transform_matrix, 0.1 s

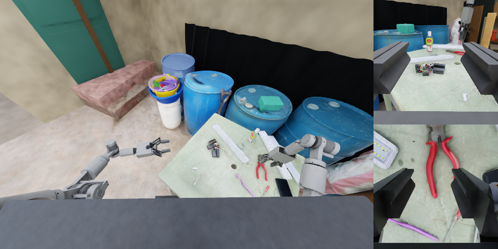R 423 -548 132, 10 -3 -99, -46 -89 -2, 42. L 516 122 221, 17 -99 1, -99 -17 0, 57. Base. Camera 107 0 937, 64 0 -77, -1 -100 -1
right matrix: 0.884 -0.458 0.099 0.423 -0.457 -0.889 -0.032 -0.548 0.103 -0.017 -0.995 0.132; gripper: 0.042
left matrix: -0.001 -0.986 0.165 0.516 0.005 -0.165 -0.986 0.122 1.000 0.000 0.005 0.221; gripper: 0.057
base: 0.000 0.000 0.000

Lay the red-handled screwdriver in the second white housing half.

right matrix: 0.822 -0.565 0.067 0.371 -0.564 -0.825 -0.035 -0.545 0.075 -0.009 -0.997 0.109; gripper: 0.038
left matrix: -0.001 -0.986 0.165 0.516 0.004 -0.165 -0.986 0.122 1.000 -0.001 0.005 0.221; gripper: 0.058
